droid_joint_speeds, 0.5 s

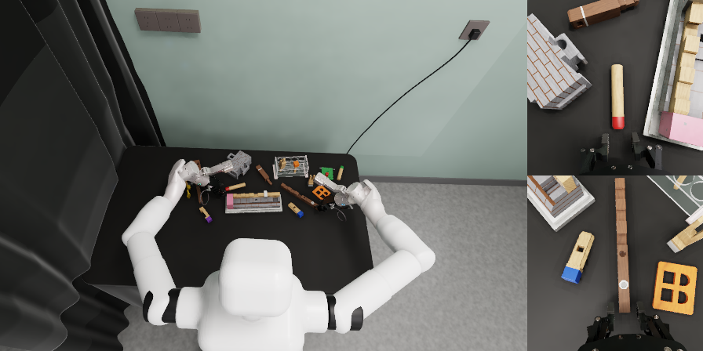R joints 86 56 -112 -74 57 24 38, 516 -283 53, 27 41 -87, 83 -55 0, 29. L joints -66 32 75 -50 -23 22 -55, 586 177 38, 23 -46 -86, -93 -36 -5, 30. Camera -137 -11 1309, 53 0 -85, 3 -100 3

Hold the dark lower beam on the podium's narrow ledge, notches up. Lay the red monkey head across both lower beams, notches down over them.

[0.00, 0.00, 0.00, 0.00, 0.00, 0.00, 0.00, 0.58, -0.19, -0.26, 0.15, 0.31, 0.11, 0.12, -0.25, 0.56]
